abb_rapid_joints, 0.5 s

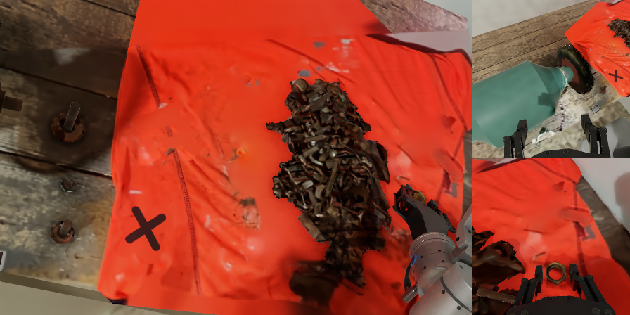R joints -4 0 1 -116 21 54 -33, 495 -298 23, 78 -28 -56, -34 -94 -1, 36. L joints 72 45 -110 -123 -59 59 -64, 256 433 298, 75 -32 -58, -38 -92 2, 72. Camera 76 237 727, 48 -30 -83, 9 -92 38
T_ROB_R: MoveAbsJ [-3.6,0.1,0.6,-115.8,20.6,54.1,-33.0], vmax, fine, tool0;
T_ROB_R: g_MoveTo 36.0;
T_ROB_L: MoveAbsJ [72.4,45.4,-109.6,-122.8,-59.1,59.3,-64.0], vmax, fine, tool0;
T_ROB_L: g_MoveTo 72.4;

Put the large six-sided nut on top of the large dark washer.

T_ROB_R: MoveAbsJ [-3.4,0.9,0.2,-115.7,21.7,54.4,-33.8], vmax, fine, tool0;
T_ROB_R: g_MoveTo 16.5;
